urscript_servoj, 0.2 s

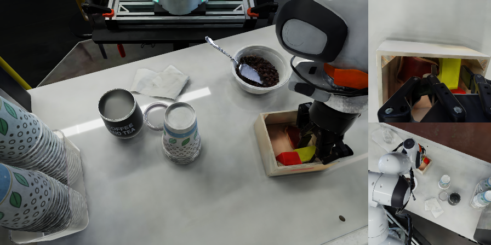R joints 26 29 1 -121 -17 164 119, 563 291 34, 23 5 -97, 95 22 24, 40. Camera 745 21 532, -46 -1 -89, 0 100 -2
servoj([0.4454, 0.5114, 0.0210, -2.1121, -0.2887, 2.8604, 2.0847])
rq_move(134)

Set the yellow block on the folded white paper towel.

servoj([0.4516, 0.5147, 0.0149, -2.1121, -0.2935, 2.8717, 2.0909])
rq_move(141)
